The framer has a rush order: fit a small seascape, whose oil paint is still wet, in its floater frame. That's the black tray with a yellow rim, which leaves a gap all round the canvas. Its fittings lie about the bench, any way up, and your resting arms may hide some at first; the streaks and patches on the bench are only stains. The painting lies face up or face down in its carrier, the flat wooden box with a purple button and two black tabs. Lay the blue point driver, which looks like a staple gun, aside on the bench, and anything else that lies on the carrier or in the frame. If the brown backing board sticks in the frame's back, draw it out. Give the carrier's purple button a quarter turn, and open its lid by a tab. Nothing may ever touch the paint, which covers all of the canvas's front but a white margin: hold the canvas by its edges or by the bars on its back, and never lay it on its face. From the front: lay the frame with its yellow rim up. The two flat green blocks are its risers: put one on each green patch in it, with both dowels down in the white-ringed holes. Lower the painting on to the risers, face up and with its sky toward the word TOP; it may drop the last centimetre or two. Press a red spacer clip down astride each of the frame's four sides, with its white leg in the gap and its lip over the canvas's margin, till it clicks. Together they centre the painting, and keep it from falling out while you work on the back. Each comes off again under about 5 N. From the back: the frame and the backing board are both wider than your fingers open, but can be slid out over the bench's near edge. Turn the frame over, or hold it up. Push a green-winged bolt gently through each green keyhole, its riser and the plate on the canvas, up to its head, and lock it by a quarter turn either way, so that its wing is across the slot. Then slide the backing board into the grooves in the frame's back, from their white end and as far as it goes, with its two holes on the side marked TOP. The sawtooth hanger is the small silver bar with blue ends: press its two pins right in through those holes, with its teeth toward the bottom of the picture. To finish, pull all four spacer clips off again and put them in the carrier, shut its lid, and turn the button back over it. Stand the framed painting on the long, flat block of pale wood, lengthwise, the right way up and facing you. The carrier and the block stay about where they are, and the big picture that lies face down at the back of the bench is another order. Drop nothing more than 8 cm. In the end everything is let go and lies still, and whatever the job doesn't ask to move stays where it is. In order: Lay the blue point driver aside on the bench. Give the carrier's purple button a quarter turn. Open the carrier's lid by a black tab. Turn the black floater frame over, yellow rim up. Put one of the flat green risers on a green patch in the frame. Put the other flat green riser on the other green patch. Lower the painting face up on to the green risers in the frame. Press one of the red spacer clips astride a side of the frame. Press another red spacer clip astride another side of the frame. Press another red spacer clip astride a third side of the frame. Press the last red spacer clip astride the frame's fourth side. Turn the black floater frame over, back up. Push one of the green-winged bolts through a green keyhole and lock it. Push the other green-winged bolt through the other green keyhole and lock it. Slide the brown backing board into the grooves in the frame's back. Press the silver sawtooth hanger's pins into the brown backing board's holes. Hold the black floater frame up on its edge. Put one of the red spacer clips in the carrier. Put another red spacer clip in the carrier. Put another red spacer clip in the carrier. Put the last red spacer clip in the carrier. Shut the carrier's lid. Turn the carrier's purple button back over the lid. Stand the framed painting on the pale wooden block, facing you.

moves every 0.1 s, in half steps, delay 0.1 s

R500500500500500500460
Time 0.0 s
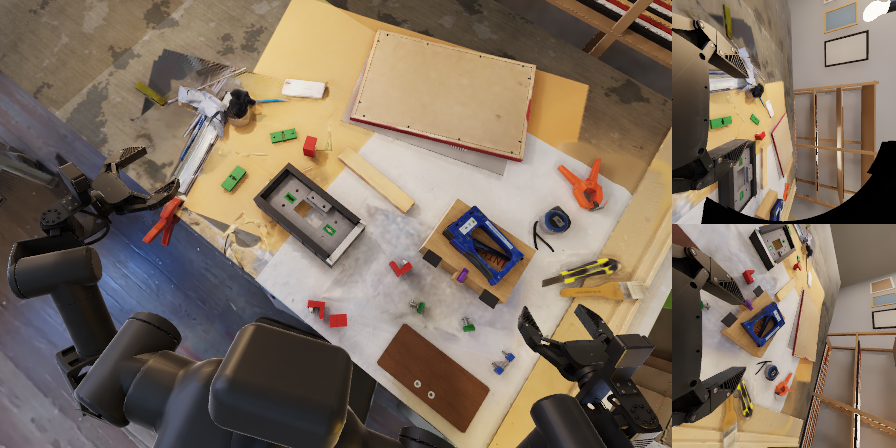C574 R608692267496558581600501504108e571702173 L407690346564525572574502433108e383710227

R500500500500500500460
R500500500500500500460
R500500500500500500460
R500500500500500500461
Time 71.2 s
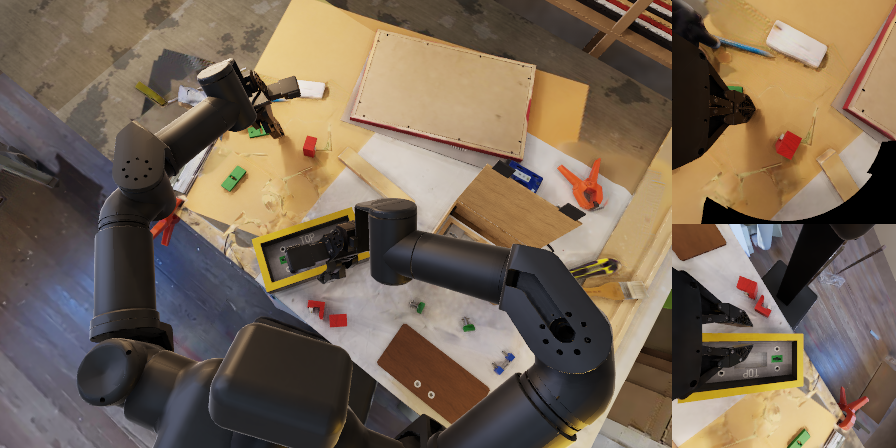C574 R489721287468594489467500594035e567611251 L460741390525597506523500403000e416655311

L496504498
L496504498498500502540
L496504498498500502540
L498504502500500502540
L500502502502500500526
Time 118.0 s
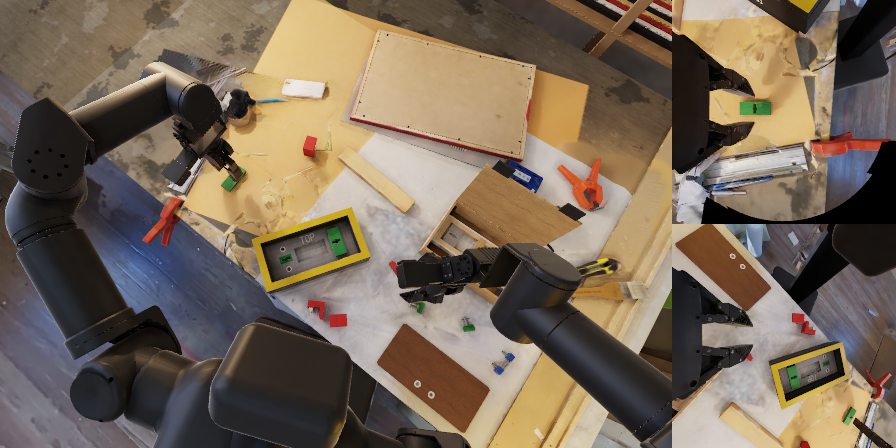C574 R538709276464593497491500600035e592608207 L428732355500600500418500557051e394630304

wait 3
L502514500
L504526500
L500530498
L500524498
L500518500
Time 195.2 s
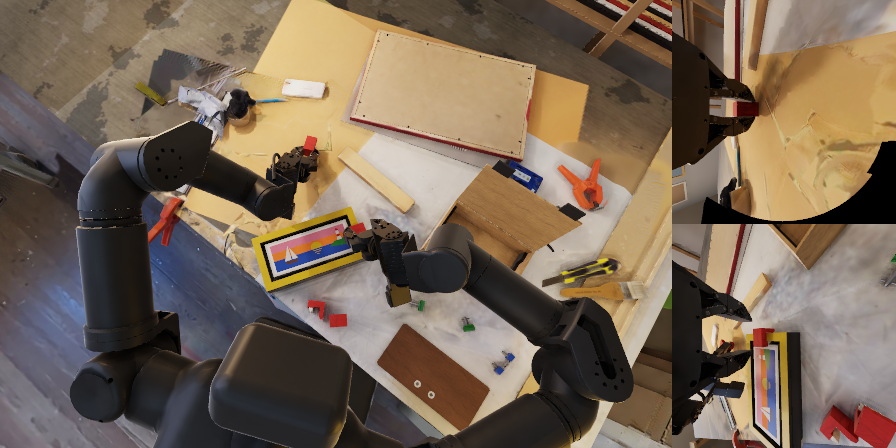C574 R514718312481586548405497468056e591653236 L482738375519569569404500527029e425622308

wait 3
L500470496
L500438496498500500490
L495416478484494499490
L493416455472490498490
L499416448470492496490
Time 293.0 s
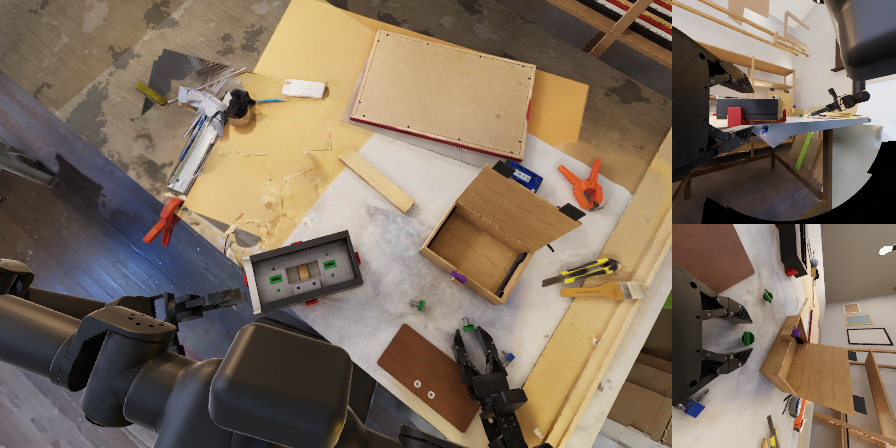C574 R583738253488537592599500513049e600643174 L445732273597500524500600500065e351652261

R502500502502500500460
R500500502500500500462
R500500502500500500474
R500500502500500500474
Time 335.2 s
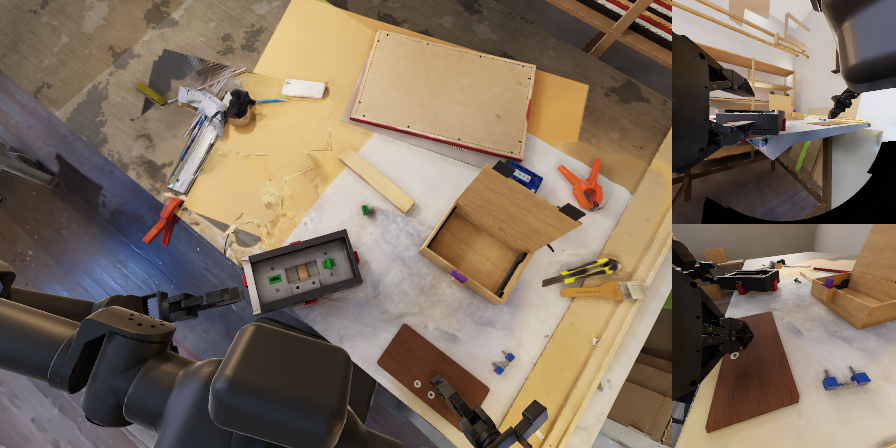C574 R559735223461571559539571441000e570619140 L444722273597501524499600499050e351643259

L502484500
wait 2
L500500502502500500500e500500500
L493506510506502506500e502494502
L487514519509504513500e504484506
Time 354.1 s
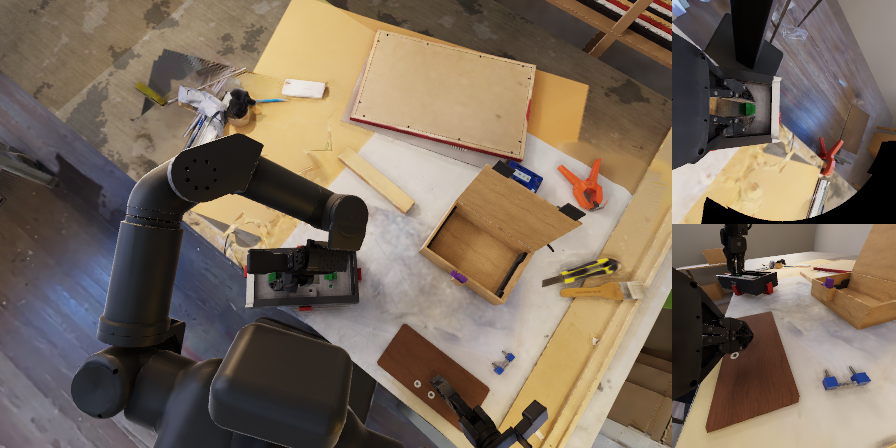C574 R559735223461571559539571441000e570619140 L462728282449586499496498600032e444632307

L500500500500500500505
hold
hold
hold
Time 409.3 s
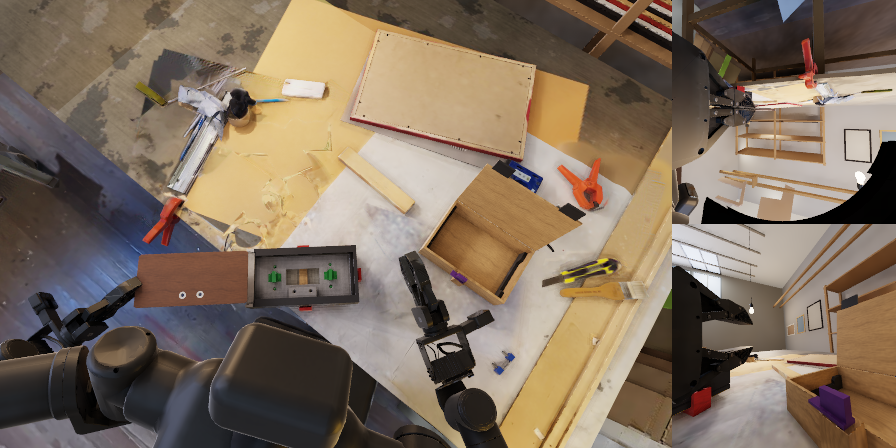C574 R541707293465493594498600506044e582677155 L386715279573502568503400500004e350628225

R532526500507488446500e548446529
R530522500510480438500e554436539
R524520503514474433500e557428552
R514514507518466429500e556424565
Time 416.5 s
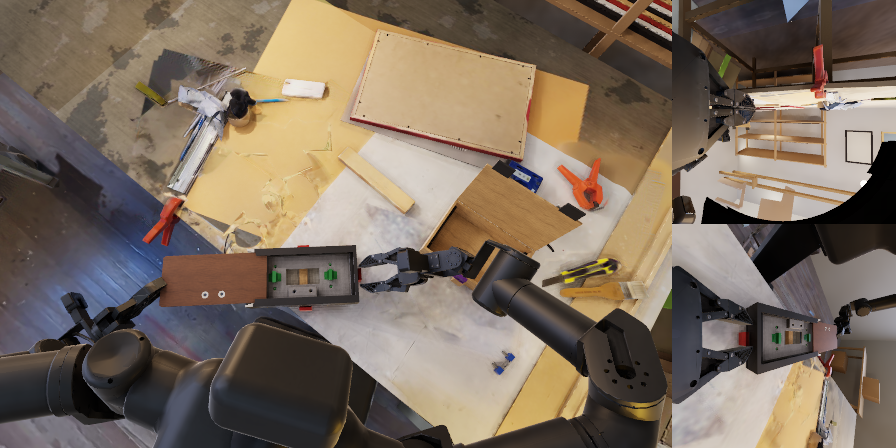C574 R515729285423564496495500600044e595634227 L397726280573501569501400500004e348639227

L562500504
L566500504
L568498504
L566498502
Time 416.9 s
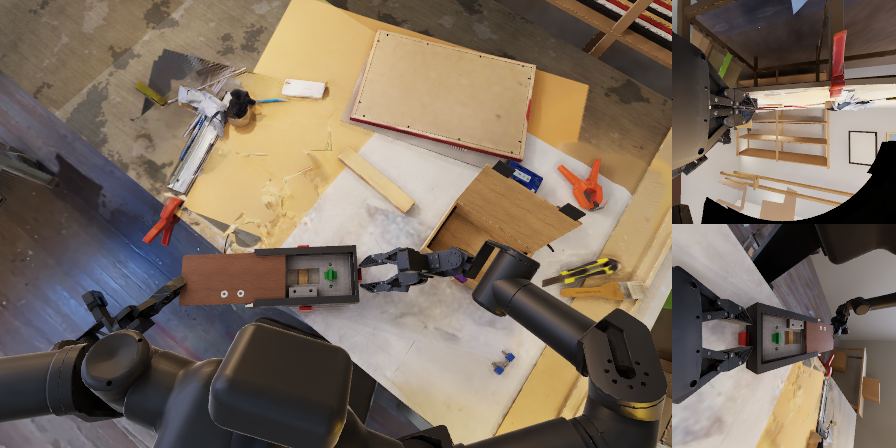C574 R515729285423564496495500600044e595634227 L411726281573500568501400499004e347642227

L566498502
L566498502
L568498502
L568500500
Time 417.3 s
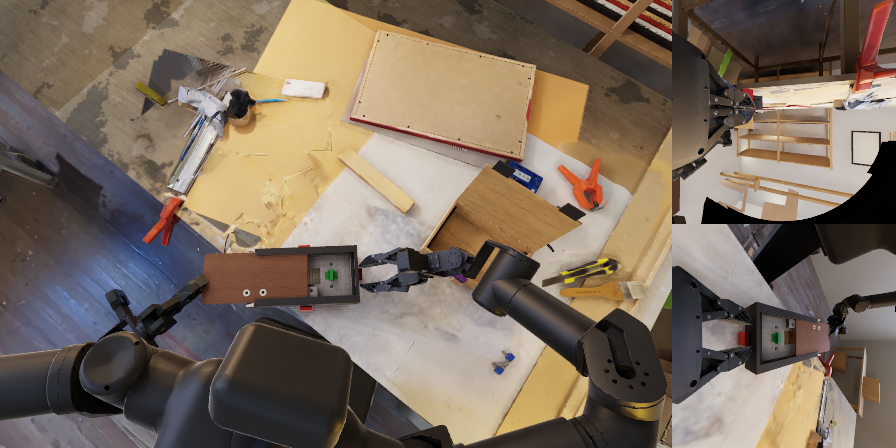C574 R515729285423564496495500600044e595634227 L424726282573500568501400499004e347646228

L562500500
L550500501
L540500502
L522500501
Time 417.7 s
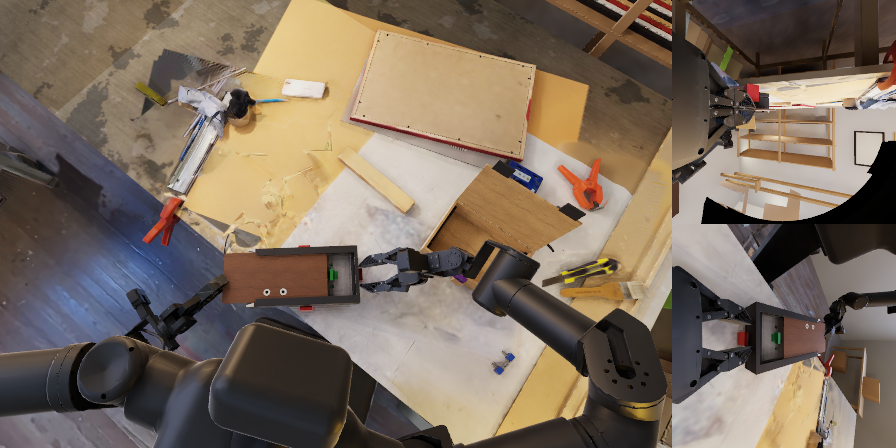C574 R515729285423564496495500600044e595634227 L435726282573500568500400499004e347651228

L518502499
L520502499
L520502501
L516502501
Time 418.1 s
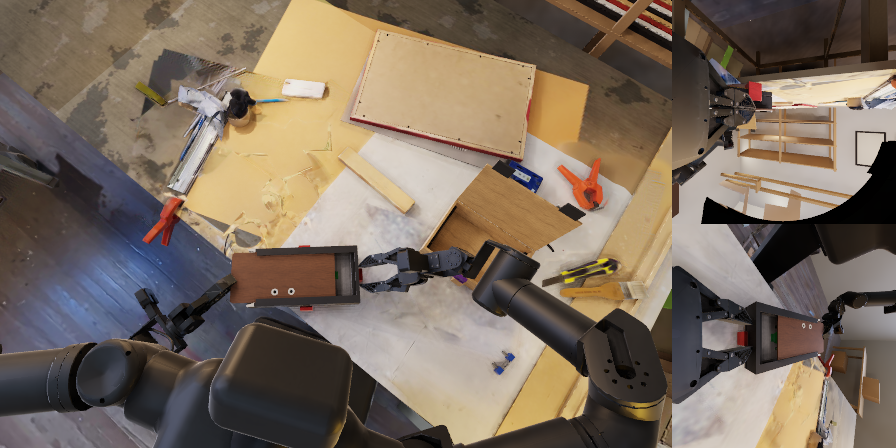C574 R515729285423564496495500600044e595634227 L439726282574499568500400499004e348654228

L512502499
L510502499
L510502501
L510502501
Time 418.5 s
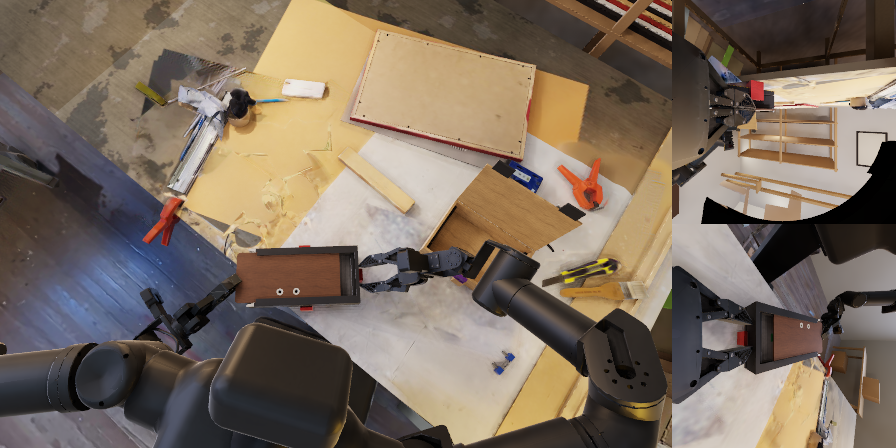C574 R515729285423564496495500600044e595634227 L442726282574499568500400499004e348656228

L508502500
L504502500
hold
hold
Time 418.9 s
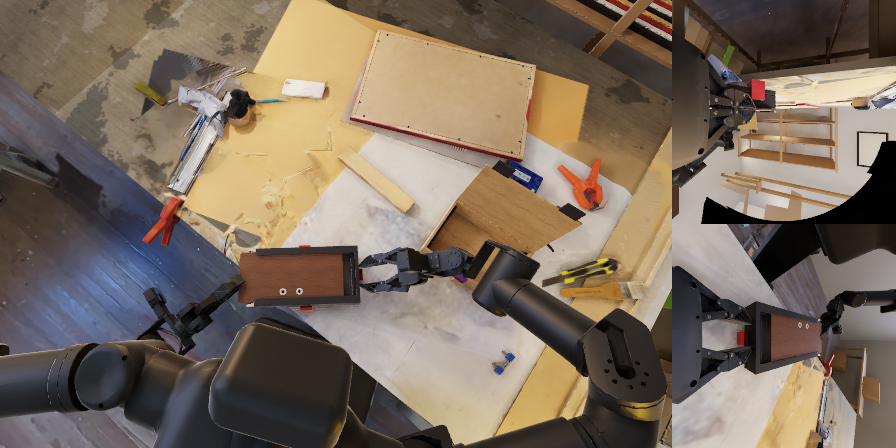C574 R515729285423564496495500600044e595634227 L443726282574499568500400499004e348657227

hold
L498502500498498500515
L498502500498500500515
L498500500500500498512
L500498500502500498505
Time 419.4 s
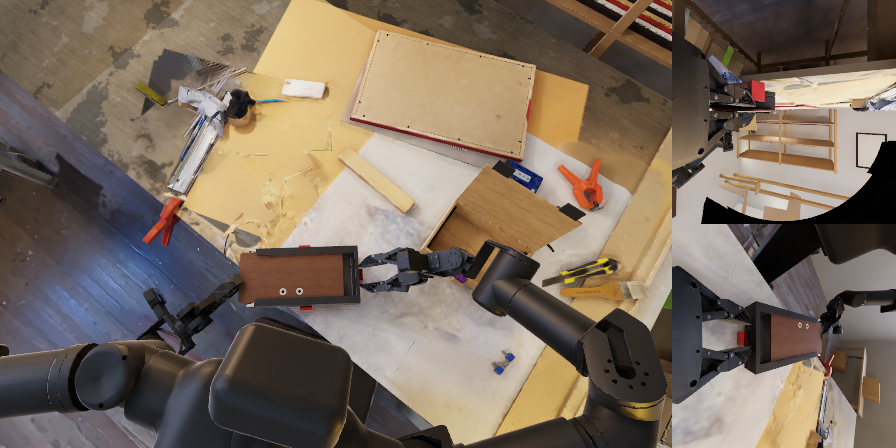C574 R515729285423564496495500600044e595634227 L443726282573500568500400500016e348657227

hold
hold
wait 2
L476500497500504500500
L452500495500506500500
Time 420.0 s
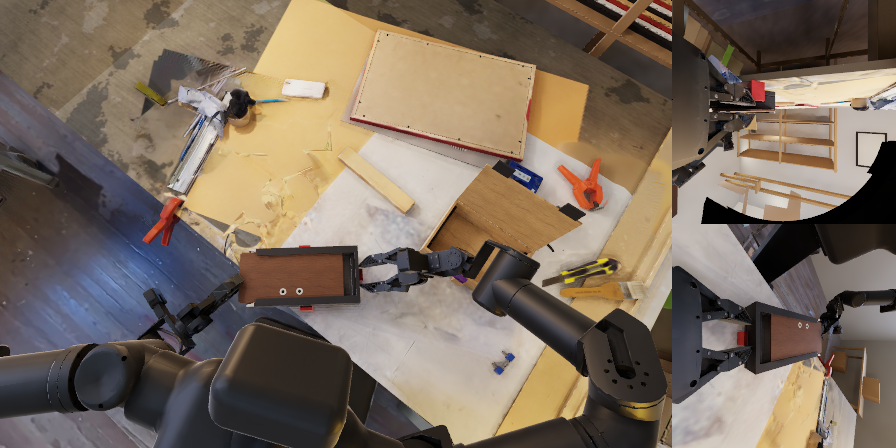C574 R515729285423564496495500600044e595634227 L441726282574498568499400499017e348656229

L471512490498522502540
L497516486498534502540
L507516488500538502534
L505516488500538502516
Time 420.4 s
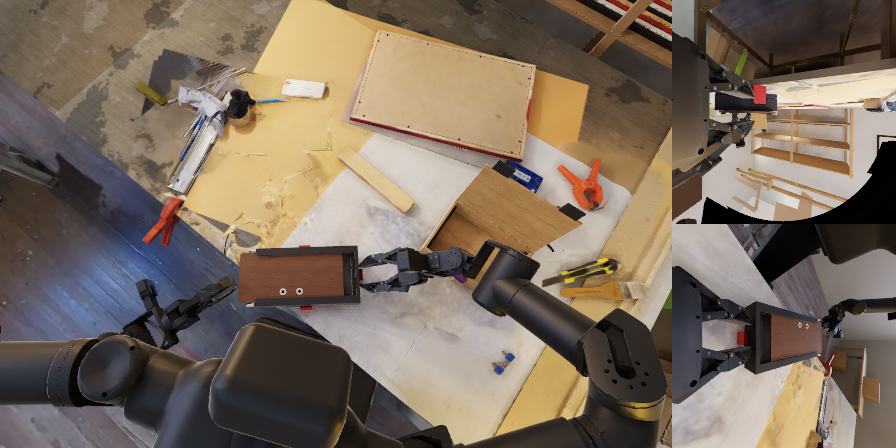C574 R515729285423564496495500600044e595634227 L438728280586500551499400500055e347651238

L505514488502538500507
L505514490502536500500
L507516490500536500500
L507514490500538500500
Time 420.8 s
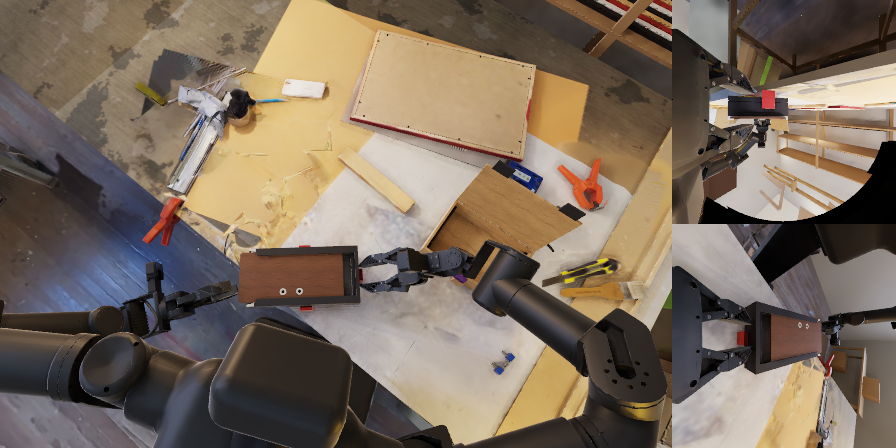C574 R515729285423564496495500600044e595634227 L439731277596499530499400500061e348651246

L507514490502538500500
L504514492502536500500
L504508496502522500500
L504502504502506500500
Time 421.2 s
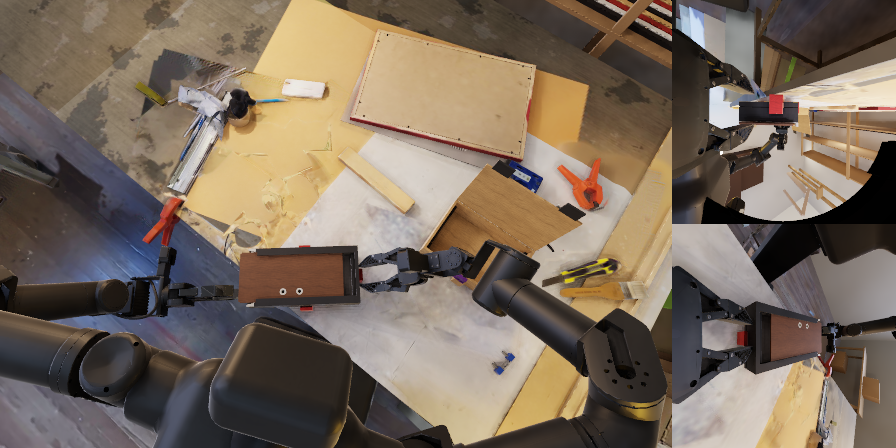C574 R515729285423564496495500600044e595634227 L440734274600500504500400499061e350653255

L512500501
L524498499
L530496500
L530498500
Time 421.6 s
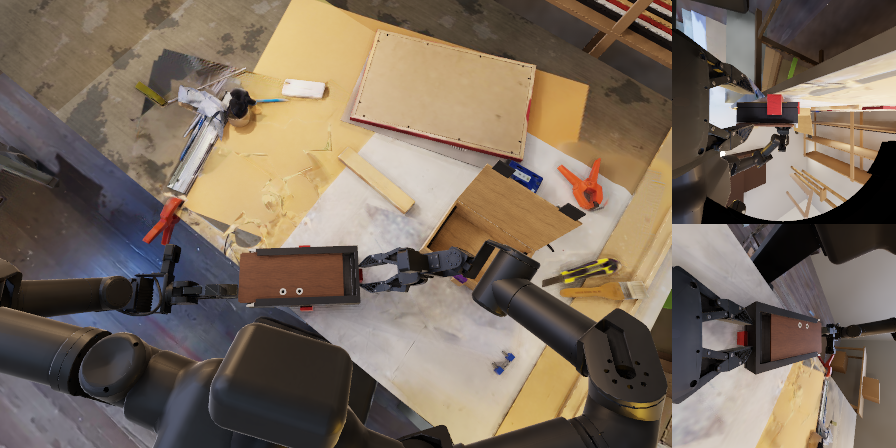C574 R515729285423564496495500600044e595634227 L443734275600500504500400499061e350654257

L518498499
L516498497
L518498499
L518498499
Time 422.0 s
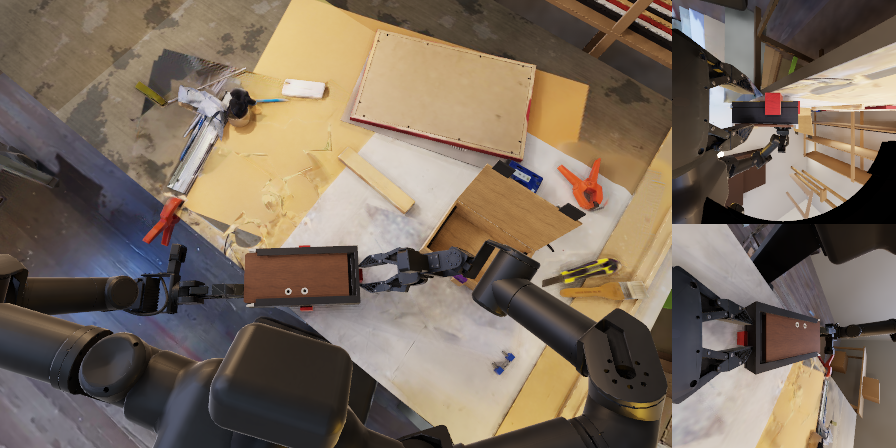C574 R515729285423564496495500600044e595634227 L446734275600500503500400499061e351655259

L514498499
L514498499
L512498499
L512498499
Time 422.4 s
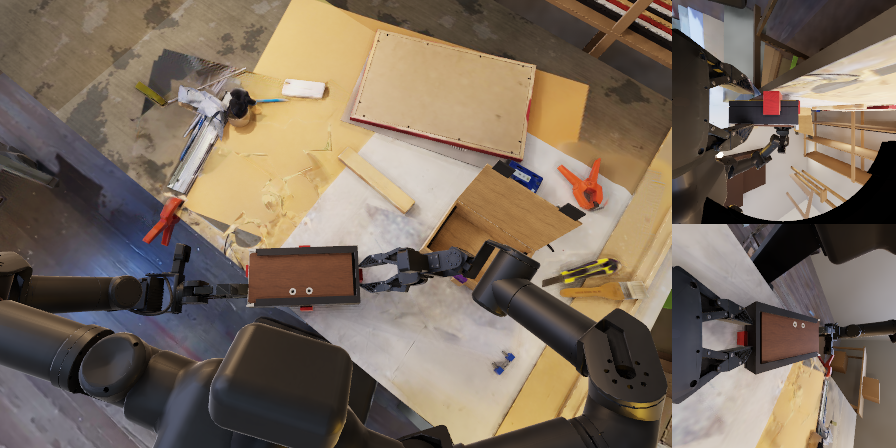C574 R515729285423564496495500600044e595634227 L449734275600500503500400499061e352655261

L512500499
L510500499
L506500498
L504500498
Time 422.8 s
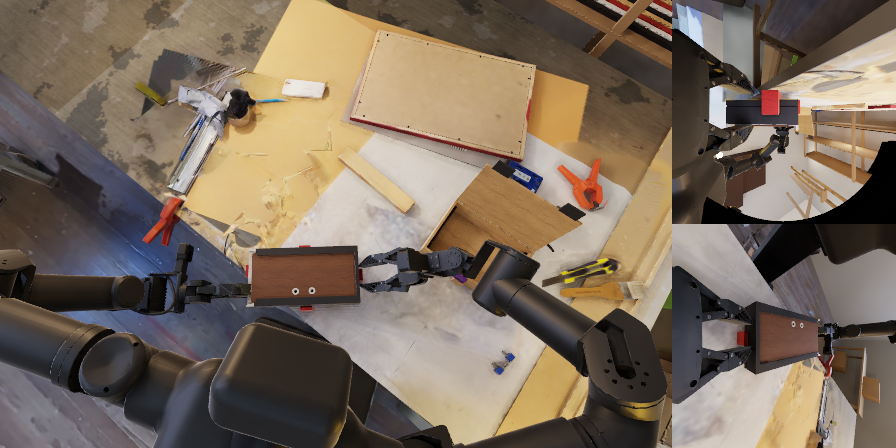C574 R515729285423564496495500600044e595634227 L450734275600500503500400499062e352655261

L504498498
L504498498
L504498498
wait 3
R504490500 L496498498
R510482501 L492496498
R514478501 L488496499
R514482501 L488496503
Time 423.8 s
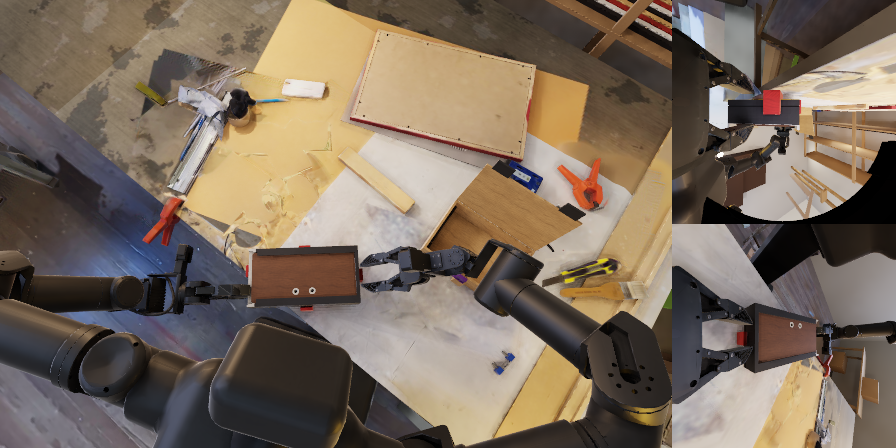C574 R517727285423564496495500600044e596633226 L449733274600500503500400500062e352655260

R512484501 L488496503
R510486501 L490496503
R510486501 L490496501
R506492500 L490496501
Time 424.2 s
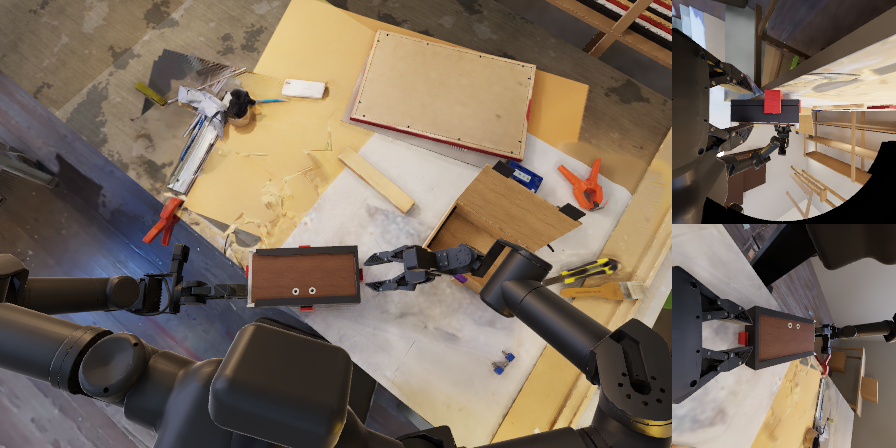C574 R518723285423564496495500600044e596632224 L447733274600500503500400500062e351654259

L488496503
L488496503
L488498501
L490498501
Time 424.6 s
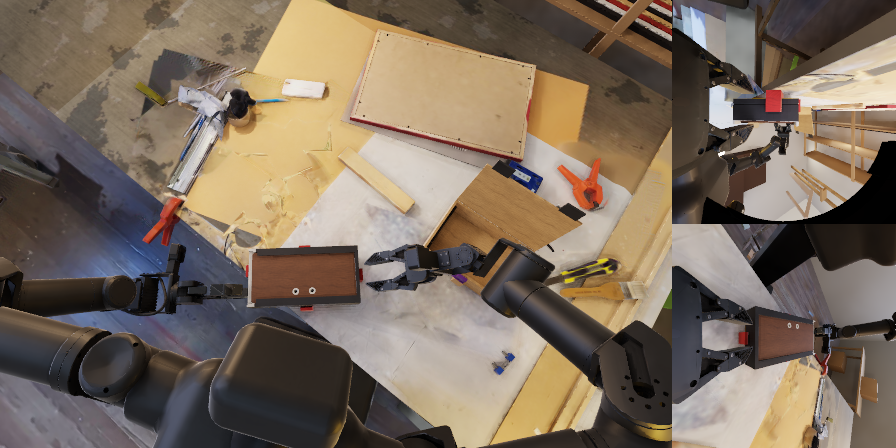C574 R519723285423564496495500600044e596631223 L445732274600500503500400500062e350654257

L490498501
L492496502
L492496502
L492498502
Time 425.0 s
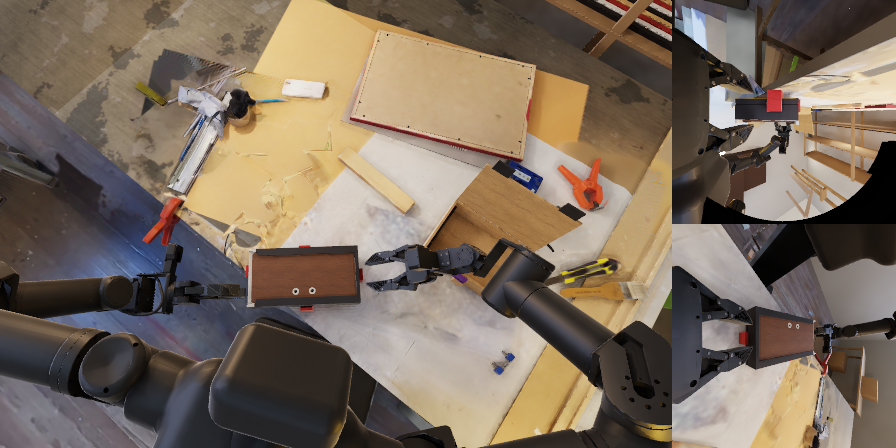C574 R519723285423564496495500600044e596631223 L444732274600500503500400500062e350653256

L492498502
L492498502
L492498502
L492498502
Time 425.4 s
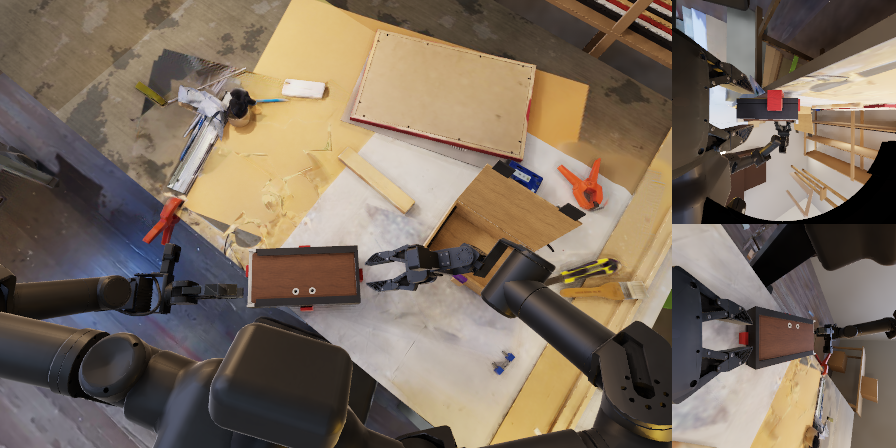C574 R519723285423564496495500600044e596631223 L442732274600499503499400500062e350653254

L492498502
L492498502
L492498500
L494498500
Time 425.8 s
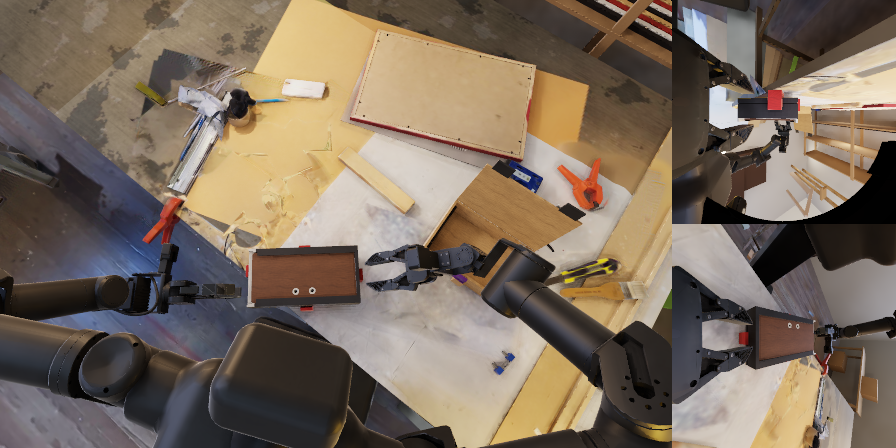C574 R519723285423564496495500600044e596631223 L441731274600499503499400500062e349652254

hold
hold
hold
R500500500500500500536
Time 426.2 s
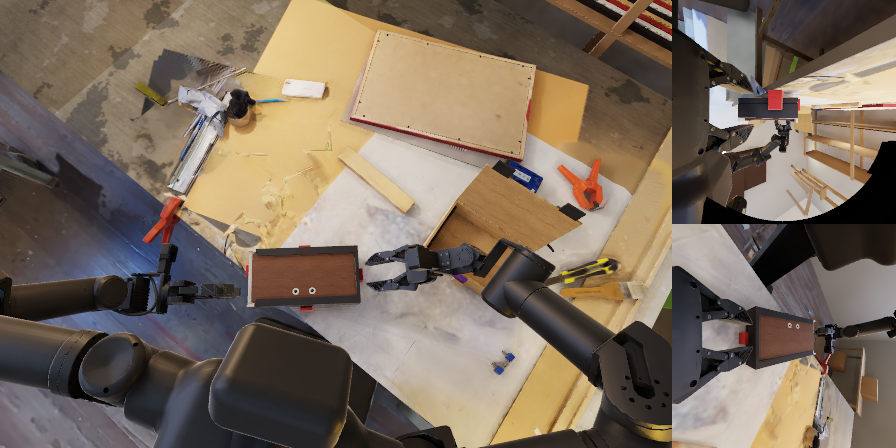C574 R519723285423564496495500600044e596631223 L441731274600499503499400500062e349652253

R500500500500500500536
R500500500500500500526
R500500500500500500510
hold
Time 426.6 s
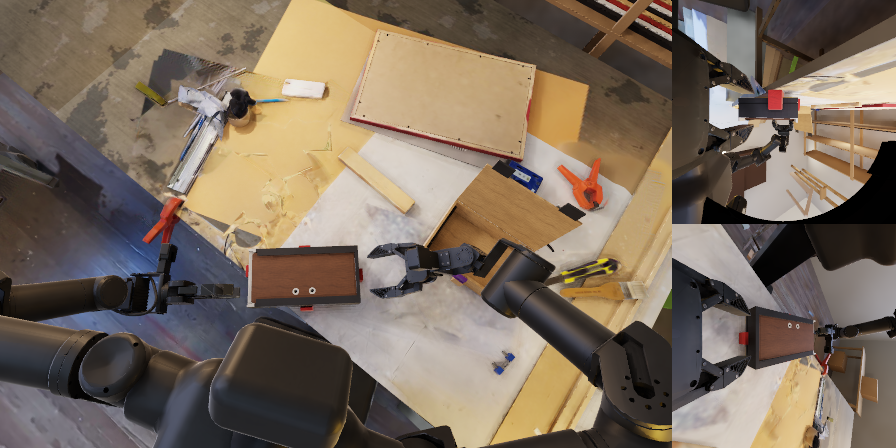C574 R519723285423564496495500600078e596631223 L440731274600499503499400500062e349652253

hold
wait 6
R500500500502500500500e500500500
R498500504508494496500e498496504
R496498508514488493500e493490510
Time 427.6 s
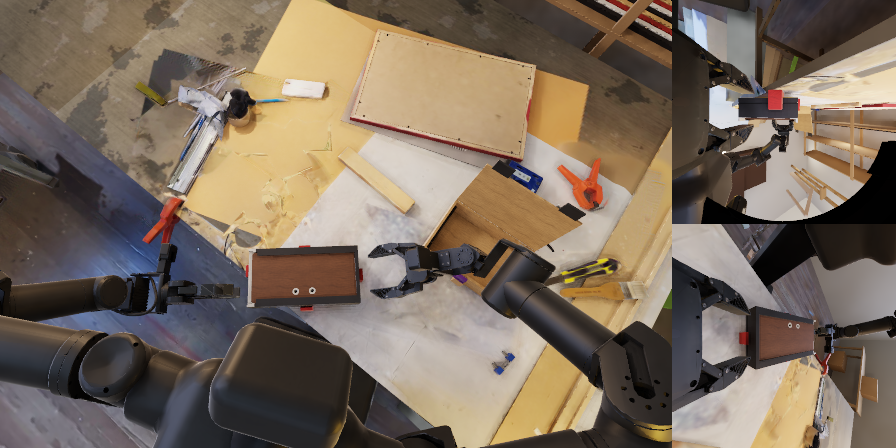C574 R519723285424565496494498600079e596631224 L440731274600499503499400500062e349652253

R489496511521482489500e489484517
R487494513527474486500e487478521
R483490513533468484500e482474525
R481488515537464484500e478468527
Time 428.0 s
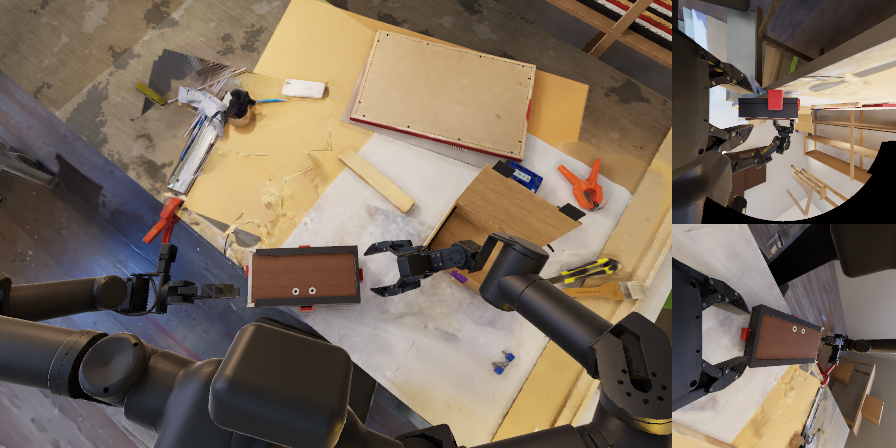C574 R517723287432573497476481595079e594627227 L440731274600499503499400500062e349652253

R479488509537458482500e474466529
R482490505539452480500e472462528
R480486501539448482500e468460530
R480488495537446482500e464458528
